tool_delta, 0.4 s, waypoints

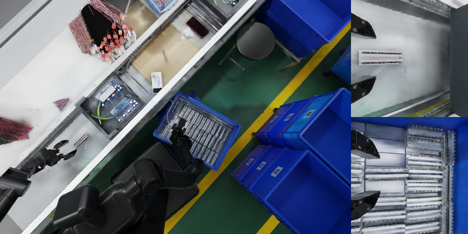R 38 1495 52, 16 94 30, 88 0 -47, 36. L -650 1127 -81, 45 77 45, 71 0 -70, 41. Camera 1828, 0 100 9, 100 0 0

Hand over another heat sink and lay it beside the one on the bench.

R481494554502500498501 L500500500500500500501
